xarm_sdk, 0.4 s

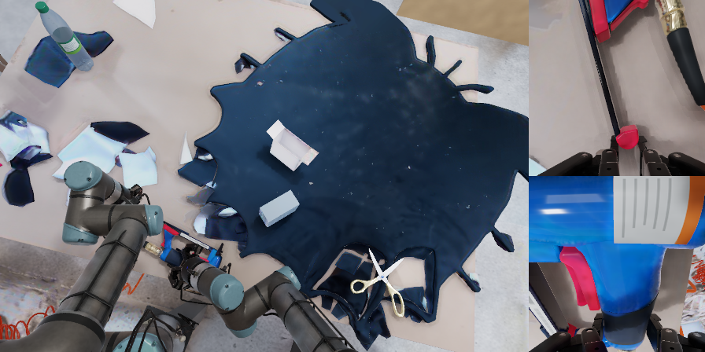R 239 357 28, 7 65 -75, -99 12 1, 48. L 339 554 19, -3 -9 -100, -93 37 0, 20. Camera 274 149 1055, 30 4 -95, 34 -94 7
right.set_servo_cartesian([238.7, 356.6, 27.6, 179.3, 41.1, -97.3])
right.set_gripper_position(466)
left.set_servo_cartesian([339.1, 554.5, 19.1, -179.8, -5.4, -111.5])
left.set_gripper_position(194)

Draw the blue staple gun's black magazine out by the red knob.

right.set_servo_cartesian([238.0, 355.6, 71.4, 179.3, 41.0, -97.3])
right.set_gripper_position(623)
left.set_servo_cartesian([339.1, 555.7, 62.9, -179.9, -5.4, -111.5])
left.set_gripper_position(482)
